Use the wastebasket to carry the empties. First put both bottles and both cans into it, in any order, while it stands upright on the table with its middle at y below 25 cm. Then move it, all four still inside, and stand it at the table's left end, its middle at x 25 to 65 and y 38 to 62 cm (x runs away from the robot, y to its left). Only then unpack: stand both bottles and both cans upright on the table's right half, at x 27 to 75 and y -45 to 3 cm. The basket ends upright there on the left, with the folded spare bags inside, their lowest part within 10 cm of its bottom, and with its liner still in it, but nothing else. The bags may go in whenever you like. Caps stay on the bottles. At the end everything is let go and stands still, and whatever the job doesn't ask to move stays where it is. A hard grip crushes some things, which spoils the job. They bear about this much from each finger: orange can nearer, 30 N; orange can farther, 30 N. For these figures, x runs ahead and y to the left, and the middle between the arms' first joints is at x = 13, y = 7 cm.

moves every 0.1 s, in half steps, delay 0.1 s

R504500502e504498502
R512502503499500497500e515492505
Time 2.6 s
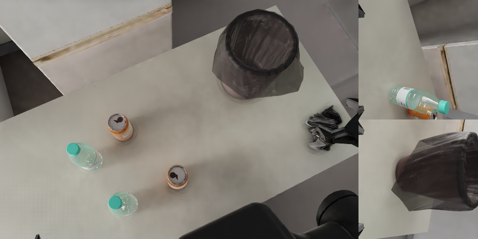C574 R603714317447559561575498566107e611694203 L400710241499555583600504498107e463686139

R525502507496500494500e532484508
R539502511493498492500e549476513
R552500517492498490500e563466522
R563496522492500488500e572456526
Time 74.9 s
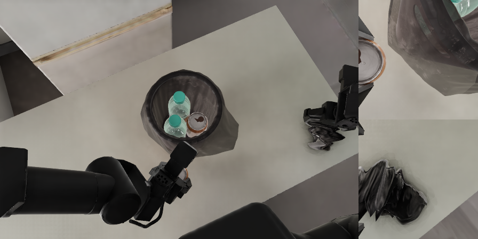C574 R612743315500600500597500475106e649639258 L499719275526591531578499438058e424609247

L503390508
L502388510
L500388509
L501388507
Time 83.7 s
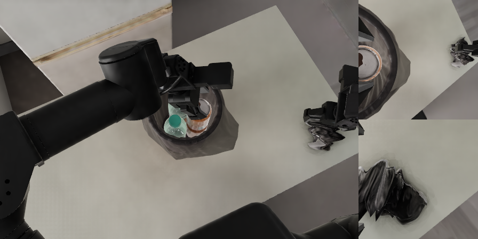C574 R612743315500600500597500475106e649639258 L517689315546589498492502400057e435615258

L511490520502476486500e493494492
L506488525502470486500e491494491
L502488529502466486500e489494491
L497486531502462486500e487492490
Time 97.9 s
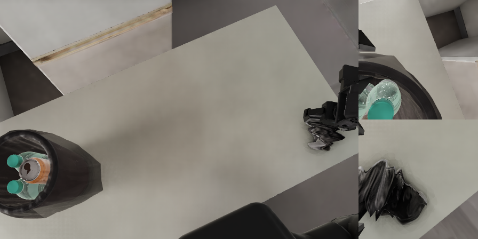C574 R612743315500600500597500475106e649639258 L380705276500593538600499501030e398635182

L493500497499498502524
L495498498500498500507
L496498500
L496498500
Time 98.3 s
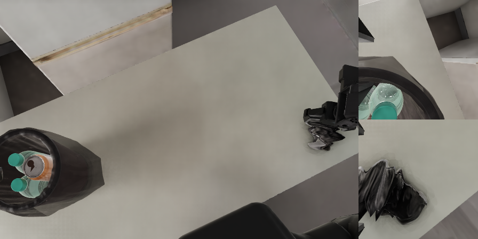C574 R612743315500600500597500475106e649639258 L379705275500593537600499502055e398635182

L496498500
hold
L498474499
L500448500
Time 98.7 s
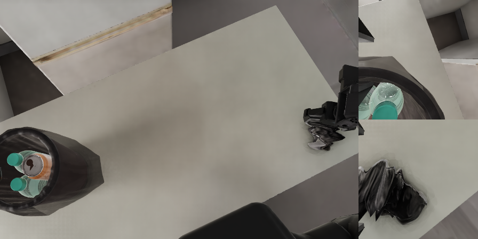C574 R612743315500600500597500475106e649639258 L378705275500593537600499502055e398635183

L499414506502500501519
L499400506502500501519
L499432508504500502513
L499474506
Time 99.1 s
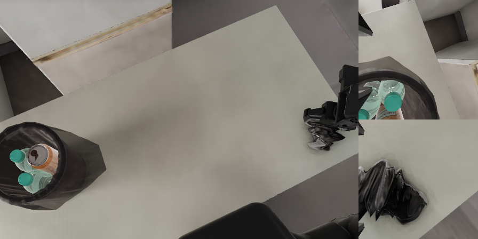C574 R612743315500600500597500475106e649639258 L378690275499593536600500503072e398632183

hold
hold
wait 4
L501498507502502501500e500500500
L504494521507506499500e499500502
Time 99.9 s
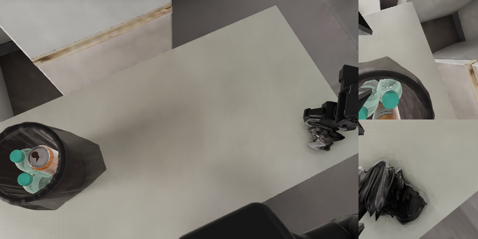C574 R612743315500600500597500475106e649639258 L378689275499593537600500502073e398631184

L508490541513512499500e500498504
L511486558518520499500e499498508
L522482567520528500500e500498511
L532478569522536501500e499498513
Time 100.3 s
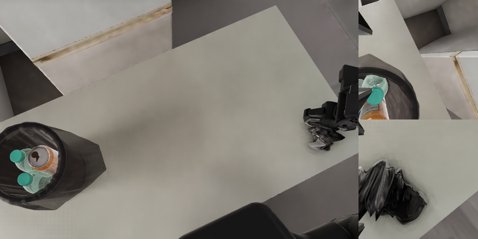C574 R612743315500600500597500475106e649639258 L380686285505588547600499491073e398631185

L548476568522546501500e499498513
L562480557519556502500e499498513
L577488539514564504500e498498514
L585498516506568507500e497500516
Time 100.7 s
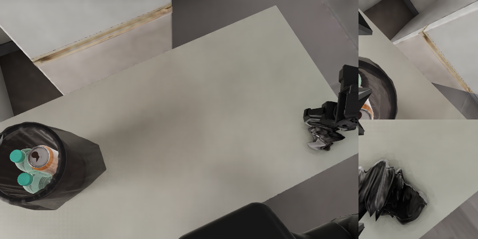C574 R612743315500600500597500475106e649639258 L393680298526580555587505451073e398630187

L588510496500572509500e499500517
L583518476495574511500e499500517
L572526456488570512500e499500517
L560532446483566514500e500502515
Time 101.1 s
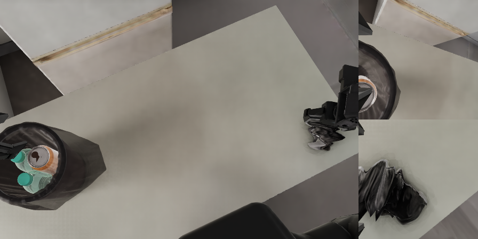C574 R612743315500600500597500475106e649639258 L410682294543584533550508414073e397630190

L543532443483558514500e498502514
L530526448485548513500e500502511
L519520458487534509500e499502506
L511516474491520505500e499502506
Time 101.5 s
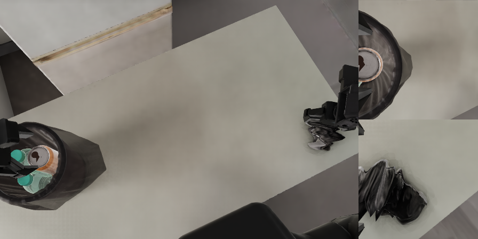C574 R612743315500600500597500475106e649639258 L416687284543590510520502402073e397631192

L506506492497508501500e500500504
hold
hold
hold
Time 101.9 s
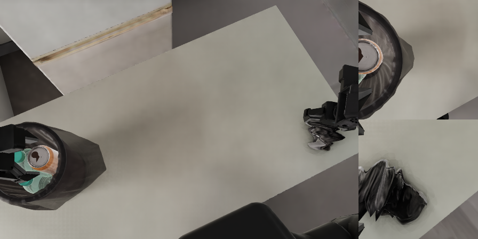C574 R612743315500600500597500475106e649639258 L417688281542591506514500401073e397631193

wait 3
L496510505500492500500
L491520511500484500500
L491528511500478500500
L496520505500486500500
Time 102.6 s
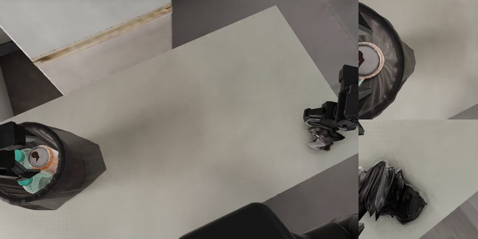C574 R612743315500600500597500475106e649639258 L415690283541591509521501402073e397631193

L499520497
L499526497
L499534497
L499534497
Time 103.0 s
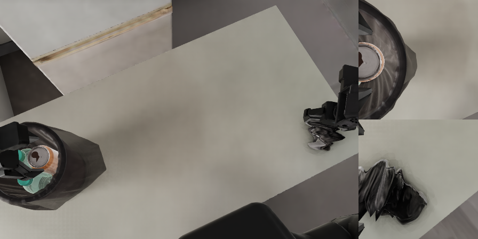C574 R612743315500600500597500475106e649639258 L415694284541591511525501403073e397632193

L499534497
L499534497
L498528499
L498516499497500501479
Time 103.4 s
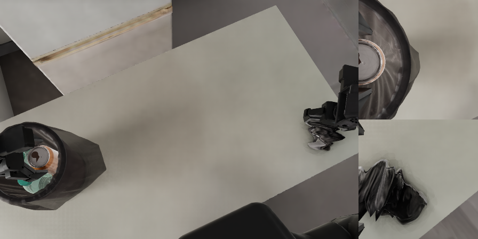C574 R612743315500600500597500475106e649639258 L415701284541590511525501403073e397633193

L498506499497500501479
L498502499500500500485
L499502497500500500495
L499504497
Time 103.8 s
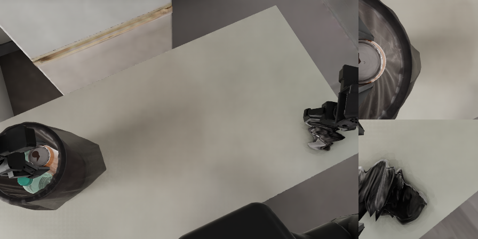C574 R612743315500600500597500475106e649639258 L415702284541591511525500403057e397633194

L498504499
L498476499500500500506
L498450499
L500428504
L500422504
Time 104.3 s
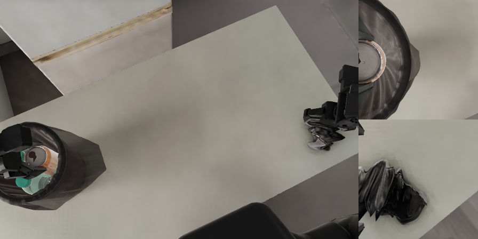C574 R612743315500600500597500475106e649639258 L415695283541591509525499403057e397632193

L500420504
L500420504
L502414505
L502408505
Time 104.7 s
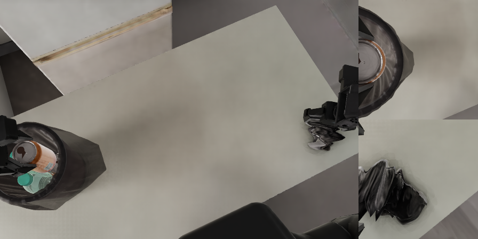C574 R612743315500600500597500475106e649639258 L415679283541591509525499403057e397629192

L521404503
L539404500
L565410496
L577418495
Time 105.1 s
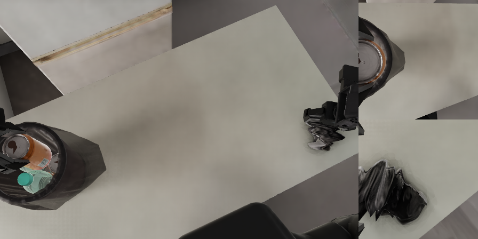C574 R612743315500600500597500475106e649639258 L420664283541591510526499403057e398624193

L583424491
L583424491
L550452496
L515480500
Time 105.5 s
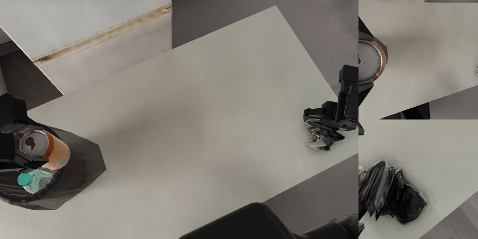C574 R612743315500600500597500475106e649639258 L436649281541591510525500403057e399618195

hold
hold
L506506505499500502500e501496507
L521530521498504505500e503490528
L542564539495510511500e506484555
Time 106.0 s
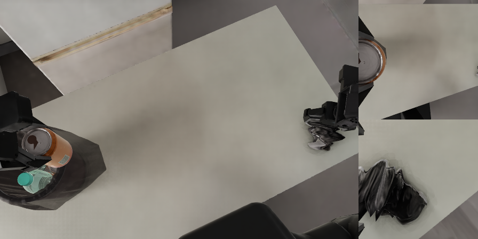C574 R612743315500600500597500475106e649639258 L437650282540591511525500403057e400617197

L567600550491518516500e512484585
L594632549490524517500e519492609
L620660541491530516500e528506629
L644676521491536511500e540526641
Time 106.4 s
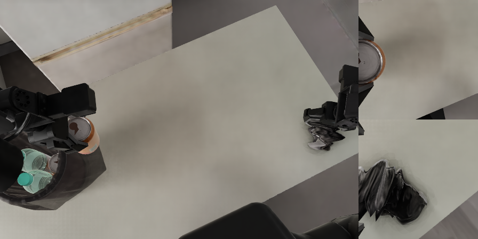C574 R612743315500600500597500475106e649639258 L455675294529596503510500401057e404616218

L672684494491542505500e553546646
L690682463492544499500e564566641
L701664435493544490500e574582628
L698640411496540485500e580590606
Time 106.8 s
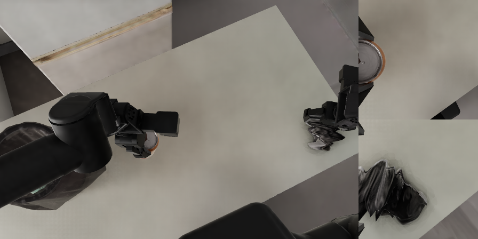C574 R612743315500600500597500475106e649639258 L486706292527596493485497401057e414624241

L686608399496536480500e579588584
L661578399496530480500e572580563
L624548415497522483500e558562541
L576524444497512488500e536538523
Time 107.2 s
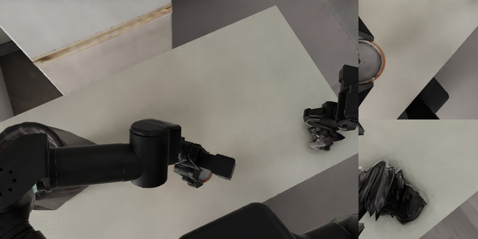C574 R612743315500600500597500475106e649639258 L523727272537592484462499408057e428639258

L530508476498504495500e514516508
L507502494
hold
hold
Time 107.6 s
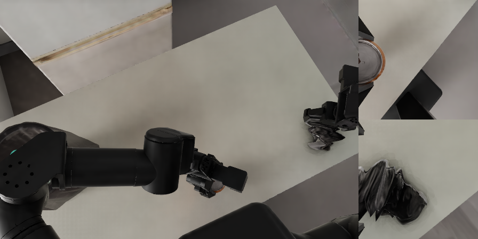C574 R612743315500600500597500475106e649639258 L527728269538591483460500408057e432643260

hold
L503510499
L503522499
L501526498
L499520497
L500514500
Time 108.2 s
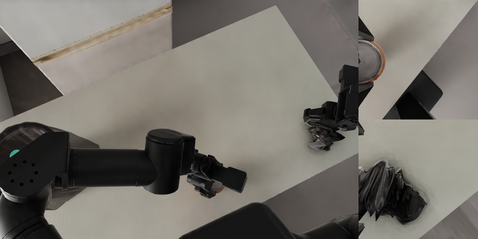C574 R612743315500600500597500475106e649639258 L527732269539591483460500408057e432645260

L500512500
L500510500
L500506500500502500521e497516497
L500504500500502500521e495514496
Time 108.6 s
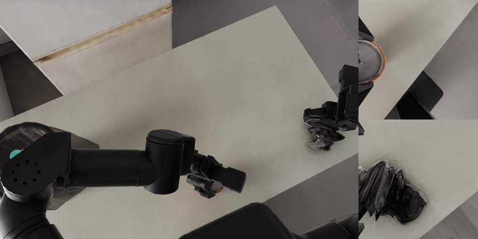C574 R612743315500600500597500475106e649639258 L527734269538591483459500409062e433647260

L500502500500498500515
hold
hold
hold
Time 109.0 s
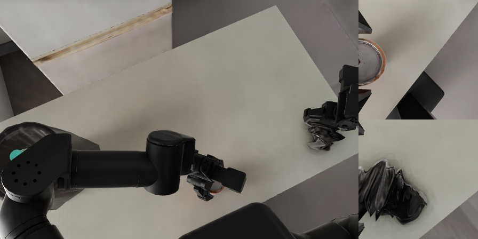C574 R612743315500600500597500475106e649639258 L527734270538591483460500408077e432648260

hold
L501474498
L501452498
L489428504503500499469
L476416505503500499469
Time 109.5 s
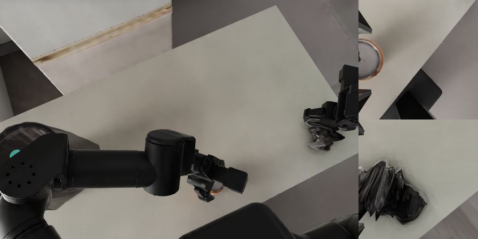C574 R612743315500600500597500475106e649639258 L527728269539591482460499408072e431645259

L462412507502500501478
L453414507502500501494
L450414508
L451414506
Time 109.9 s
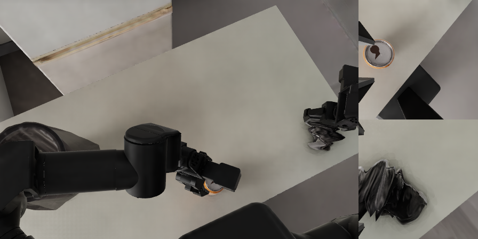C574 R612743315500600500597500475106e649639258 L519711269538590482460498408047e423634253

L451414506
L449414506
L469448506
L490482507
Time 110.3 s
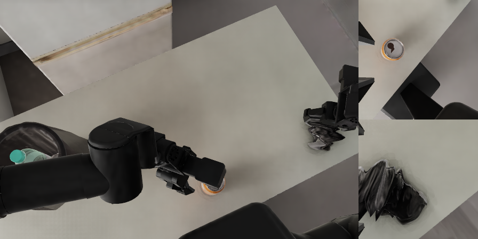C574 R612743315500600500597500475106e649639258 L509694270539591483460499408047e415625244

hold
hold
L482500510503498503500e495494491
L436502535504488511500e483482470
L372502565508474521500e466468439
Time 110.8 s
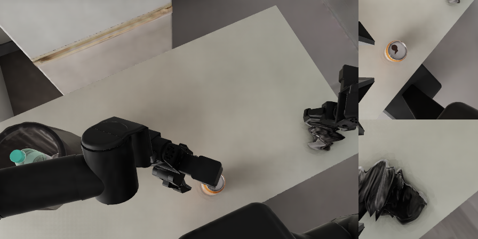C574 R612743315500600500597500475106e649639258 L504694272536592485462499407047e412622238

L309494583511460529500e455460410
L260478574510450531500e450462381
L232464550508442530500e452474362
L228460516506438525500e459494352
